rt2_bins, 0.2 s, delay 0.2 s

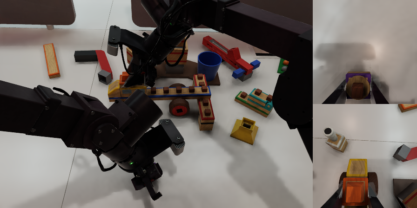R 399 95 106, -2 60 -80, 100 4 0, 31. L 206 42 14, 17 -36 -92, -90 -43 0, 31. Camera -74 40 533, 68 -2 -74, 0 -100 2

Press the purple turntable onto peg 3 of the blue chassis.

0 128 129 130 128 128 128 110 128 128 128 128 128 128 255
